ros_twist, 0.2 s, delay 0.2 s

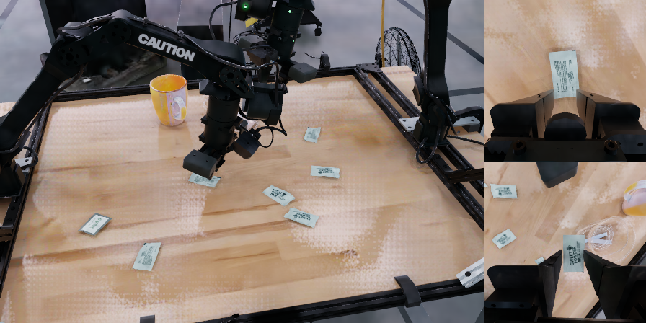R 105 -101 129, 2 20 -98, 81 57 14, 32. L -39 47 32, 8 14 -99, 82 -57 -1, 23. Camera -758 120 616, 78 -15 -61, -18 -98 0

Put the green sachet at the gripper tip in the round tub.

right_twist: {linear: {x: 0.126, y: 0.110, z: -0.040}, angular: {x: -0.01, y: -0.03, z: -0.40}}
right_gripper: {position: 0.018}
left_twist: {linear: {x: 0.000, y: 0.000, z: 0.000}, angular: {x: 0.00, y: 0.00, z: 0.00}}
left_gripper: {position: 0.024}
